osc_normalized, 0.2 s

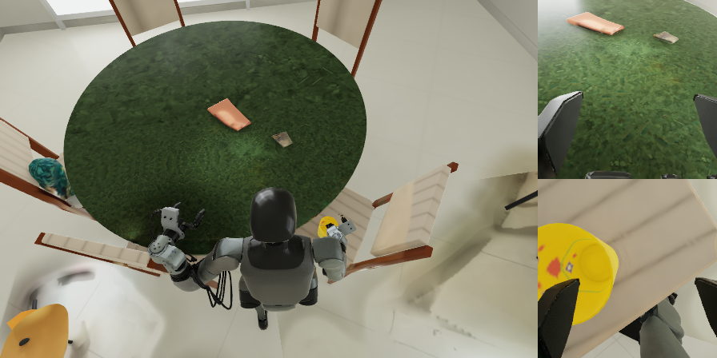R 176 -279 -168, 23 -29 -93, -90 -43 -8, 81. L 153 290 220, 91 -32 -28, -31 -95 7, 82. Camera -175 7 1029, 48 3 -88, 1 -100 -2

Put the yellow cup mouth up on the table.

[-0.001, -0.003, 0.000, 0.004, -0.001, -0.001, -1.00, 0.000, 0.000, 0.000, 0.000, 0.000, 0.000, -1.00]
